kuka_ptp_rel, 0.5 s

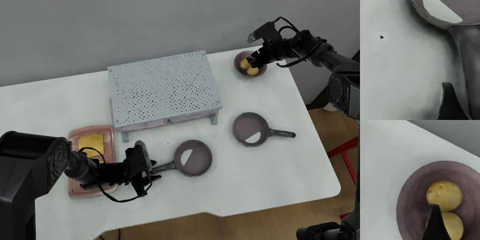R joints -12 153 -112 38 27 -70, 597 -336 102, 54 23 -81, 46 -89 5, 48. L joints -18 145 -52 63 -42 -1, 289 64 30, 10 -71 -70, -99 -15 1, 40. Camera 63 28 859, 41 -8 -91, -19 -98 0

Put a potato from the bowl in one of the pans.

R: PTP_REL {A1 -0.08, A2 0.10, A3 -0.10, A4 0.22, A5 0.26, A6 -0.37}
R: GRIP(48.8)
L: PTP_REL {A1 4.88, A2 -6.75, A3 5.05, A4 6.86, A5 0.51, A6 -2.52}
L: GRIP(41.4)
